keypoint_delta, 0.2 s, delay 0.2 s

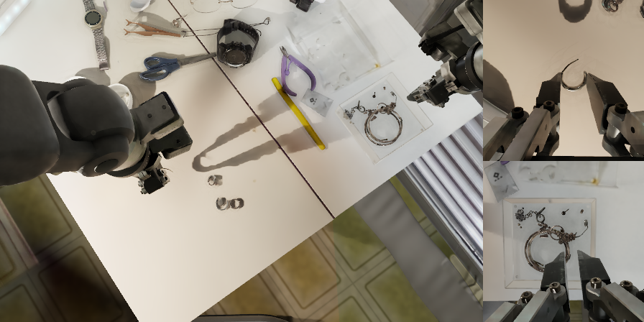R 331 767 338, -16 97 18, 76 0 66, 13. L -81 819 211, 18 98 9, 49 -1 -87, 23. Camera 866, 6 96 28, 100 -6 0

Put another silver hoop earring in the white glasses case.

R500500500497500497503500503 L440474546488500511518499474
